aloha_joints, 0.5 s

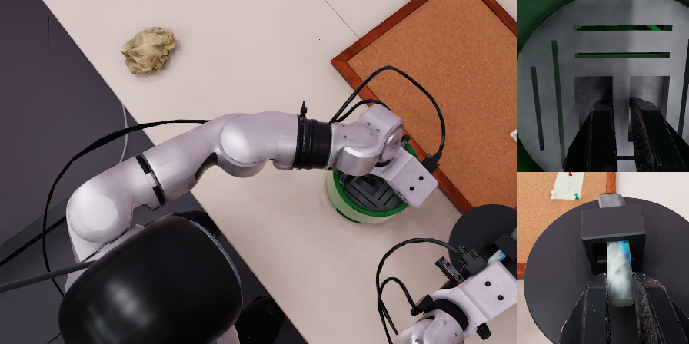R joints -35 -55 -3 -21 91 60 -46, 364 -203 164, 88 4 -47, 5 -100 0, 13. L joints -95 9 -74 56 -23 48 -66, 351 -13 62, 3 -22 -97, -98 -17 1, 8. Camera 97 -49 931, 13 17 -98, 79 -61 0
[-1.659, 0.161, -1.300, 0.972, -0.394, 0.839, -1.160, 0.10, -0.616, -0.956, -0.061, -0.375, 1.595, 1.047, -0.794, 0.16]

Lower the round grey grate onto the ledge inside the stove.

[-1.648, 0.091, -1.323, 1.105, -0.369, 0.762, -1.164, 0.00, -0.616, -0.956, -0.061, -0.375, 1.595, 1.047, -0.794, 0.00]
